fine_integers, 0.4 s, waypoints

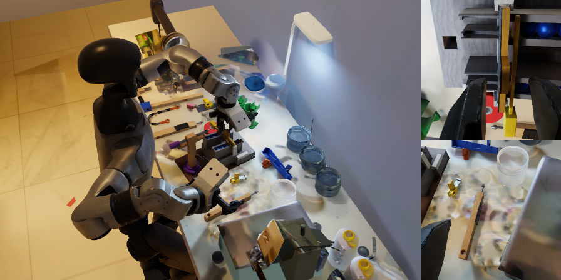R 171 -269 234, 72 34 -60, 41 -91 -2, 81. L 288 18 118, -2 -1 -100, -98 -20 2, 27. Camera -43 -771 1028, 22 63 -75, 94 -33 0
17115,-26872,23353,-25848,-5347,-12830,8140,28777,1829,11776,24198,-19745,-223,2719

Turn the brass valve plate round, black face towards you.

17112,-26854,23350,-25844,-5355,-12825,8140,29044,1644,11011,24248,-19929,115,2652
